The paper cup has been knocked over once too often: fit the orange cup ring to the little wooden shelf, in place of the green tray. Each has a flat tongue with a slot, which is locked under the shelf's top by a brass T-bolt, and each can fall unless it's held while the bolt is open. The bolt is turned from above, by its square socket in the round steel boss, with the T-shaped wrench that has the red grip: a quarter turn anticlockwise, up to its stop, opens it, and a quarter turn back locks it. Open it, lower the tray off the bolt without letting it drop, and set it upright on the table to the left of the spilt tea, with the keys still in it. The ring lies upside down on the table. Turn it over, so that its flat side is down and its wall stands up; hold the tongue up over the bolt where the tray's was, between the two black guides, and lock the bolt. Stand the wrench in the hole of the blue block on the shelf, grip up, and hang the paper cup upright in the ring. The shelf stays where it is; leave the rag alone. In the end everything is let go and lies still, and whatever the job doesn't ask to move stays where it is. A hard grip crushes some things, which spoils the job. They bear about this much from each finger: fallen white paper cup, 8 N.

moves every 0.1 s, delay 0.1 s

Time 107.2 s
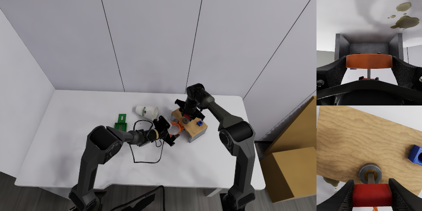C556 R543716378502600504574501433040 L525727366570554547444500583082

R498499500500536502500
R498499500500528502500
R498499500500522502500
R498499501501513502500
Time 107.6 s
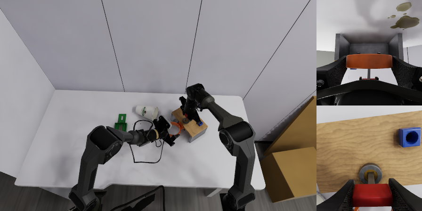C556 R543716377502600503545501410040 L525727366570554547444500583082

R500500500500500500500
R500500500500500500500
hold
hold
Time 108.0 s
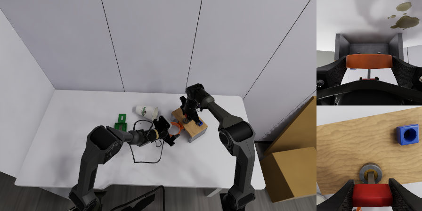C556 R543716377502600503542501409040 L525727366570554547444500583082

L500500500500500499519
L500500500500500499519
L500500500500500500516
L497509498498499503500
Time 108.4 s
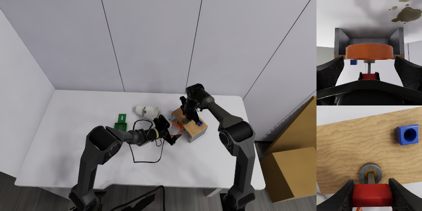C556 R543716377502600503542501409040 L526723367572550548445500583098

L496513498497499504500
L496512498497499503500
L497511498497499503500
R500500500500494500500 L495494496498500502500
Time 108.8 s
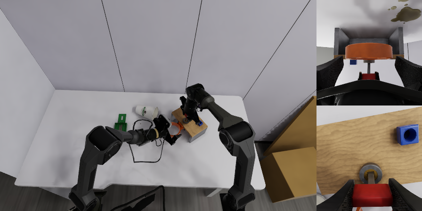C556 R543716377502600503542501409040 L526724367571551548444500583099

R500500500500487500500 L493478495
R500500500500487500500 L494475495
R500496500501489500500 L491471506504500504500
R499492499502492501500 L486472516507499508500
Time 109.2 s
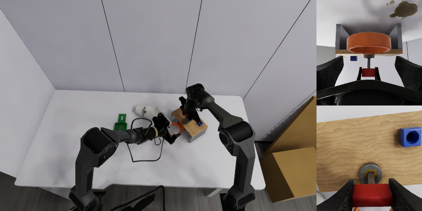C556 R543716377502600503548501412040 L525719366570553548444499583099

R499491499502494501500 L485472521509498509500
R499486499503495502500 L484469528512497510500
R500482498504496502500 L483470532513497511500
R500482498504496502500 L485475530512498511500
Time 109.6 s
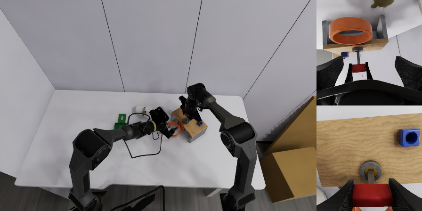C556 R543713377501600505550504414040 L520712373563555554443486581099

R505482497504496502500 L483476531512498512500
R510483496503496501500 L481476533512498514500
R510486496502496500500 L483478528511499513500
R519491495501497500500 L481478529511499516500
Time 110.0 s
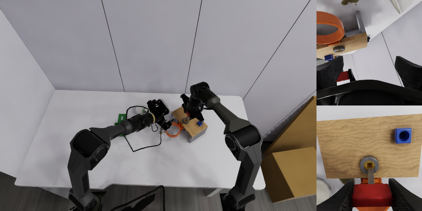C556 R544707376498600509551508414040 L515706382554557562444469577099

R527496492499497499500 L478479531511499519500
R523498493499497499500 L483483524508500515500
R525498493499497498500 L482488522506501517500
R528498492498497498500 L480493523504501519500
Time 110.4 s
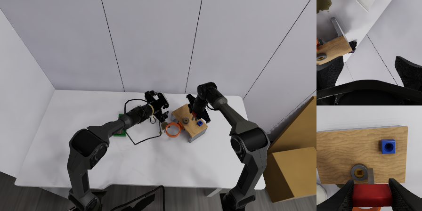C556 R551705374499600508551507414040 L509700391543559568451452573099

R526502494499497499500 L479499523501502522500
R522507497499496499500 L479506520499503523500
R512506499500496499500 L482513515497505523500
R505503501501496500500 L484516511496506522500
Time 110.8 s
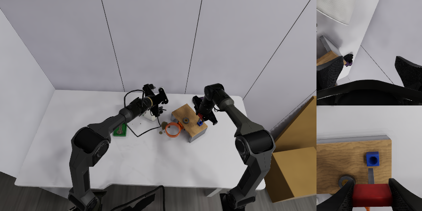C556 R559706372501600506551505414040 L503700398531566568467440573099

R501500502501497500500 L486520507494507522500
R501499502501497500500 L488523504492508522500
R501499502501497500500 L489527500490509521500
R501499502501497500500 L490529497489510520500
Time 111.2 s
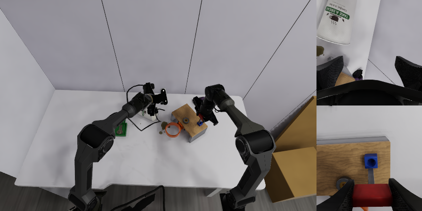C556 R559707371501600506551505414040 L498706400519577562488440579099

R501499502 L492530494488511519500
R501499502 L493530492487512519500
L495520494491509513500
L496518493491508510500
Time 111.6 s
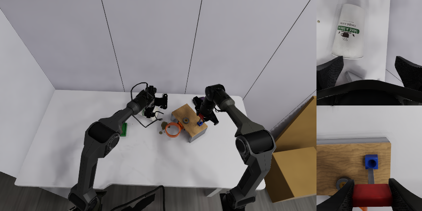C556 R559707372500600506553505415040 L496715398508587549510450586099

L497516493492508509500
L498516493492508509500
L498513495494506507500
L498511495494505505500
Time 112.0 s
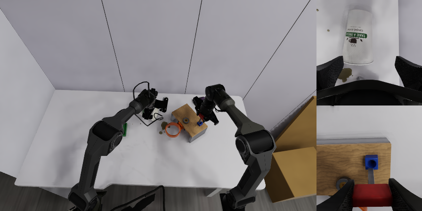C556 R559707372500600506553505416040 L495720396503591541522459589099

L500510495495505504500
L500509495495505504500
L499510495495505505500
L499510495495505505500
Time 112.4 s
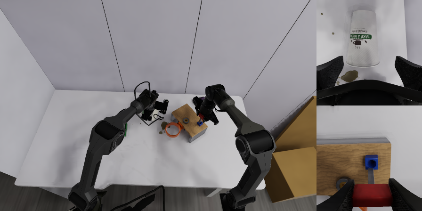C556 R559707372500600506553505416040 L494723395501593536528465589099

L499509494495505505500
L500507495496503503500
L501504497497502501500
L502502498
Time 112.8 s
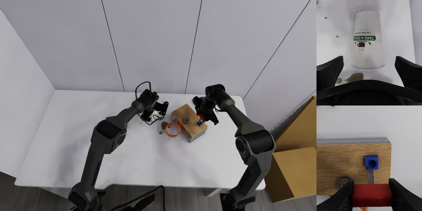C556 R559707372500600506553505416040 L493725394498595532534470589099

L502501499
hold
hold
hold
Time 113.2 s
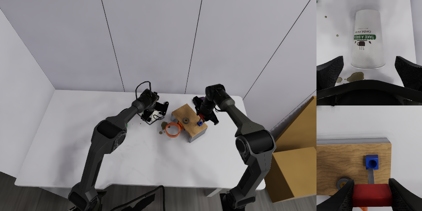C556 R559707372500600506553505416040 L494726393499595532534471589099

hold
hold
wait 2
R502502500 L500510504
R504504501 L500521508
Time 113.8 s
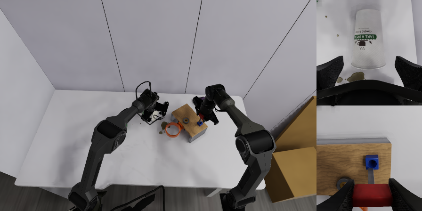C556 R559707372500600507553505415040 L494726393499595531534471590099

R505505501 L500527510
R504507500 L500527512
R503507498 L500516510
R501508497 L500512510
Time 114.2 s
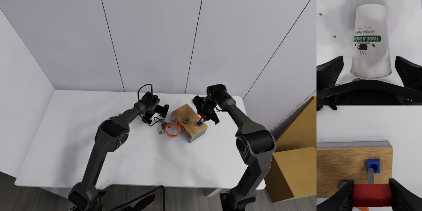C556 R561707373500600508553507415040 L494735395498596529535473590099

R501508496 L500511509
R500508496 L500511509
R501509496 L499507507
R501510497 L499502506
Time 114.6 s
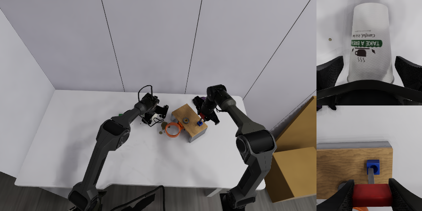C556 R561708373500600508553507415040 L494739396498596529534473590099

R500513497 L499499505
R500514497 L499498505
R500513496 L499499504
R500514496 L499499504
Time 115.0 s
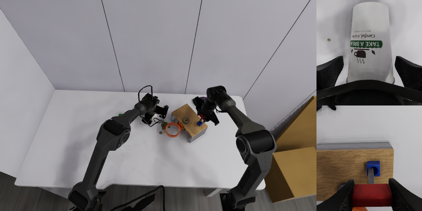C556 R561709373500600509553508415040 L494739397498596530534473590099

R501515497 L499499503
R501517497 L499499502
R501516496
R500516497
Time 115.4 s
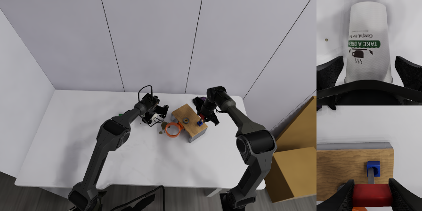C556 R561709373500600509553508415040 L495739397499595531534471590099

R500516497497499499500
R500516497497500499500
R500516497497500499500
R500516497497500499500
R501516497497500499500
R500516497497500499500
R500510497497500499500
R501505497497500499500
R500499497497500499500
R500493497497499499500
R494490497497500499500
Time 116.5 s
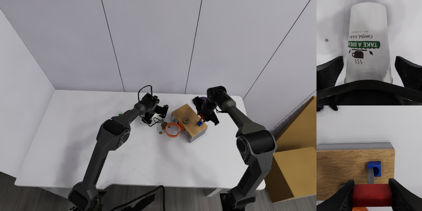C556 R561708374499599510553509416040 L494739397499595531534471590099

R488491495496499499500
R492497494496500499500
R497503493496500499500
R503508493496500499500
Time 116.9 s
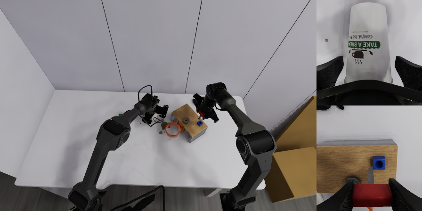C556 R559704374499599511553509416040 L494739397499595531534471590099

R504510494496500499500
R503510493496500499500
R502509494496500499500
R502508494497500499500
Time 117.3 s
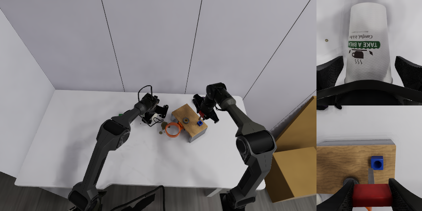C556 R559705374499600510553508416040 L494739397499595531534471590099

R501507494497500499500
R501507494497500499500
R501507495
R501505496
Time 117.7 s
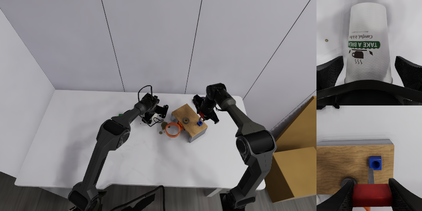C556 R560706373500600509553507416040 L494739397499595531534471590099

R500504498
R500503499
R500502499
R500502499
R500502499
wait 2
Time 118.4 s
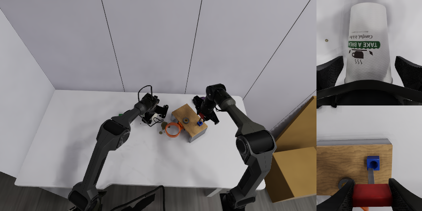C556 R560706373500600507553506415040 L494739397499595531534471590099

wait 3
R502502500
R504504500
R504506500
R505506501
R503505503
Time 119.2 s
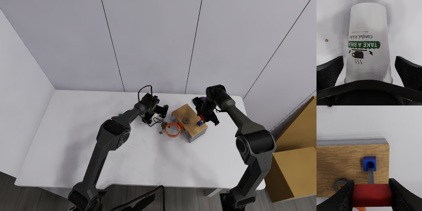C556 R560708371500600506553505415040 L494739397499595531534471590099

R502504504
R501504504
R501505503
R501507503
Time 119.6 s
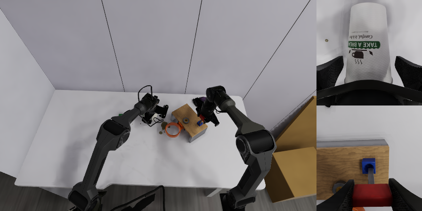C556 R561709371500600506553505415040 L494739397499595531534471590099

R501510503
R501510503
R502513504
R502515504
R501517504
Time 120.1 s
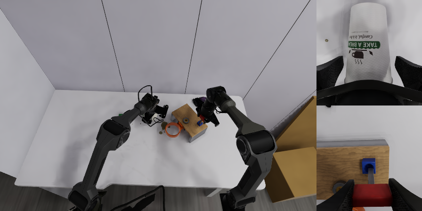C556 R561709371500600507553506415040 L494739397499595531534471590099

R501516504
R501516504
R501516504
R502516504
R501516504
R501516504
R501516504
R501516504
R502510504
R501504504
R501499504
R502493504
R495489504
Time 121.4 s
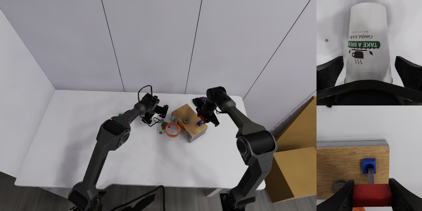C556 R561709372500600507553506415040 L494739397499595531534471590099

R489486504
R492489502
R498494500
R503499500
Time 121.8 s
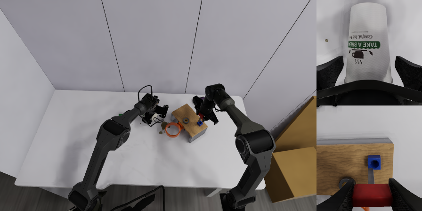C556 R559707373500600507553506415040 L494739397499595531534471590099

R505501500
R503500500
R503499500
R502498501
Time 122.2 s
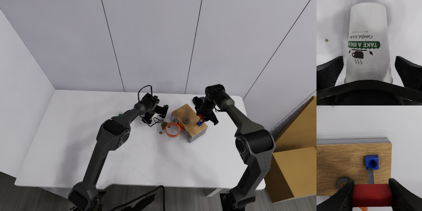C556 R559707372500600506553505415040 L494739397499595531534471590099

R502498501
R502498501
R502498501
R502498501
R501498501
R501498501
R500498501
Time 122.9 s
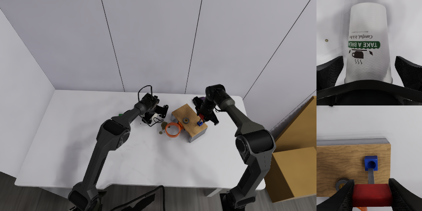C556 R560707372500600506553505415040 L494739397499595531534471590099

R500498501
R500498501
R500498501
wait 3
R502501501
R503503501
R504505501
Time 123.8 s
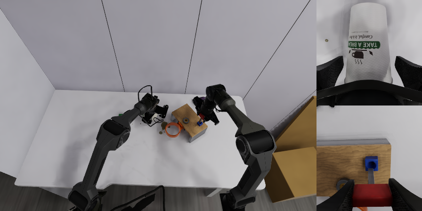C556 R560707372500600507553506415040 L494739397499595531534471590099

R503506500
R502506500
R500506500
R500506500
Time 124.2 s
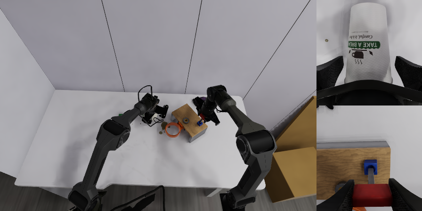C556 R561708372500600507553506415040 L494739397499595531534471590099

R500507500
R500509500
R500511500
R499509499
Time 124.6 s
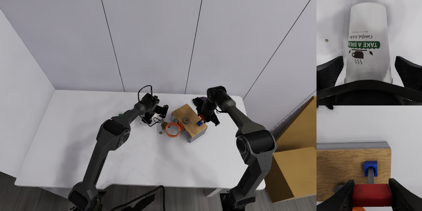C556 R561710373500600508553507415040 L494739397499595531534471590099

R499510499
R500512500
R500512500
R500510500
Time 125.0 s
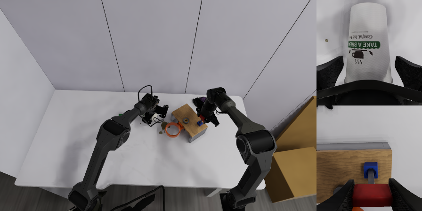C556 R561711373500600508553507415040 L494739397499595531534471590099

R500509499
R499507499
R499507499
R499507499
R499507499
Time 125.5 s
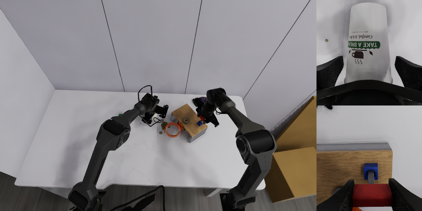C556 R561712373500600508553507415040 L494739397499595531534471590099

R499506499
R500503499
hold
hold
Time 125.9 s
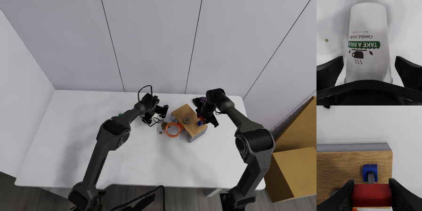C556 R561713372500600507553506415040 L494739397499595531534471590099

hold
R500501500499500500531 L500500500501500500495
R500500500499500500531 L500500500501500500495
R500500500500500500520 L500500500500500500490
L500500500500500500491
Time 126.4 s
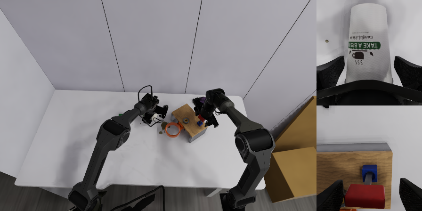C556 R561714372500600507553506415068 L494739397499595531534472589094

L501499500500500500494
hold
hold
hold
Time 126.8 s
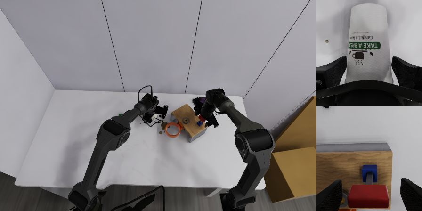C556 R561714372500600507553506415069 L494739397498595531534472589086

hold
R500487500
R500475500502500499500
R500467505505500500500 L500500500500500500495
R500465507507500500500 L500500500500500500495
R500469509508500500500 L500500500500500500495
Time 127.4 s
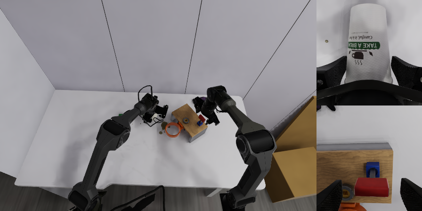C556 R561708374500600510553508416069 L494739397499595531534471589083

R500474508507500500500
R500482504505500499500
R500485505504499500500
R500487506504499500500
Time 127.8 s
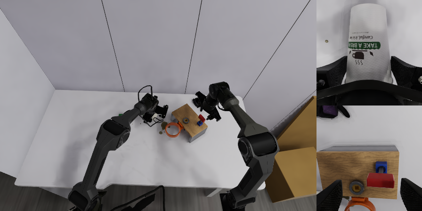C556 R561701377499599516553514416069 L494739397499595531534471589081

R500487507505499500500
R499488506505499500500
R499488506505499500500
R500488507505499500500
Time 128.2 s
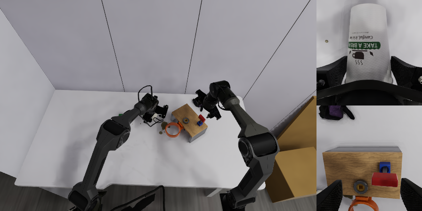C556 R561699378499598519553516417069 L494739397499595531534471589081

R500488509506499500500
R499489507505499500500
R499491506504499500500
R499492504504499500500
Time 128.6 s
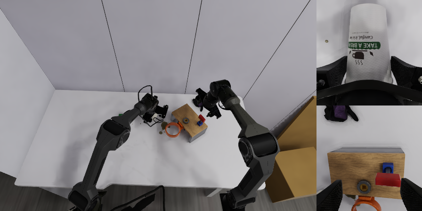C556 R561698379499598521553518417069 L494739397499595531534471589081

R500493504503499500500
R500494503503499500500
R500494503
R499495503
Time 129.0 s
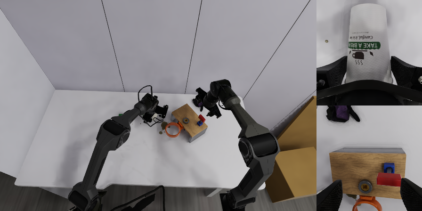C556 R561697380498598522553519418069 L494739397499595531534471589081

R500497502
R500498501
hold
hold
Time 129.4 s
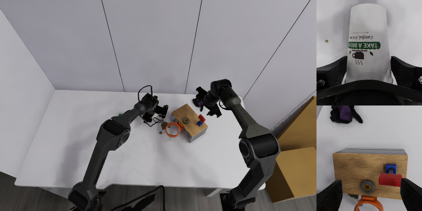C556 R561696380498597524554521418069 L494739397499595531534471589081

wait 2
L499484499
L499468497
L499462500506496497500
L499463503512492494500
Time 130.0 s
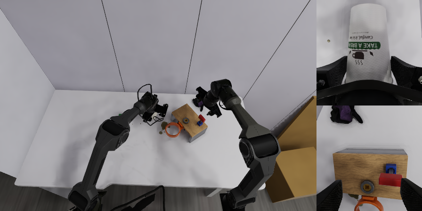C556 R561696380498597524554521418069 L494734397498595531534471590081

L503473504515490490500
L506480504516490489500
L511481503516491486500
L515479503517492483500
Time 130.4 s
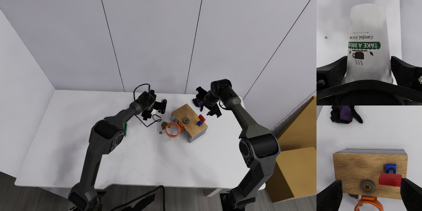C556 R561696380498597524554521418069 L493724399502589545521456587081

L520477501517494480500
L523475499516496478500
L527475496513499476500
L529475493511500474500
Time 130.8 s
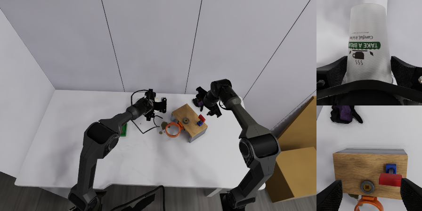C556 R561696380498597524554521418069 L497717399514578561504438579081

L531476490509502473500
L532476488507503473500
L532478485504505473500
L532479482502506473500
